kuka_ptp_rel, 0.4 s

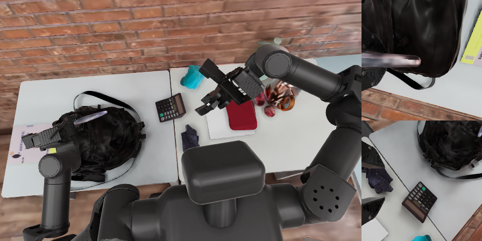R joints -87 -48 73 -113 -135 70 -38, 378 -36 292, 12 45 -88, 80 -57 -18, 49. L joints 24 44 31 -129 146 -20 75, 392 472 201, 54 1 -84, 82 22 53, 23. Camera 22 79 1102, 35 -3 -94, -9 -100 0

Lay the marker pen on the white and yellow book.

R: PTP_REL {A1 -0.84, A2 -0.23, A3 0.81, A4 -0.24, A5 0.16, A6 -0.36, A7 0.50}
R: GRIP(49.6)
L: PTP_REL {A1 1.14, A2 4.89, A3 2.47, A4 5.43, A5 2.97, A6 -5.56, A7 -0.26}
L: GRIP(0.0)
